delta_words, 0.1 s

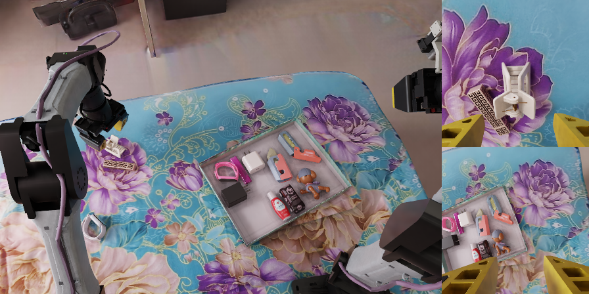R 332 489 392, -22 85 48, 97 17 15, 36. L -277 740 475, 1 100 -1, 52 1 86, 54. Camera 808, 0 86 51, 100 0 0

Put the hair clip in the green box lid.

R right 0 close 1 L left 1 down 32 away 3 tipaway 1 cw 1 open 1
